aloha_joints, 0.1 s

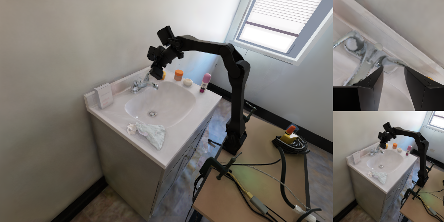R joints -5 114 102 -39 -3 -39, 530 -35 128, 64 0 -77, 45 -81 38, 28. Camera 70 576 519, 35 -66 -66, -80 -57 15
[-0.081, 1.982, 1.787, -0.680, -0.052, -0.688, 0.32]

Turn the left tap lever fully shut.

[-0.057, 1.964, 1.774, -0.683, -0.044, -0.541, 0.32]
